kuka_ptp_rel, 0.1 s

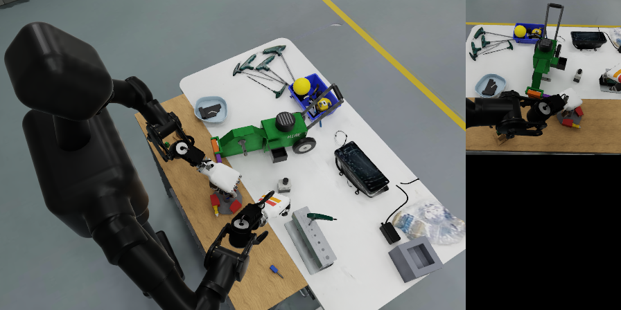R joints 21 -42 49 99 -131 19 -7, 412 -237 142, 1 25 -97, 89 43 12, 22, tips -40 129 184, -44 174 203, -47 126 145, -65 132 133, -87 137 128. L joints -48 -3 -1 -71 124 -9 23, 333 -89 57, -10 -26 -96, 61 -78 14, 24, tips 36 108 196, 39 168 208, 41 119 149, 61 124 139, 84 127 136. Camera 92 -569 1270, 24 44 -86, 87 -49 0

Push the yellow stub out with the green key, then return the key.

R: PTP_REL {A1 1.22, A2 -0.51, A3 -0.30, A4 -0.81, A5 -0.57, A6 -0.20, A7 1.19}
R: GRIP(29.2)
L: GRIP(0.0)
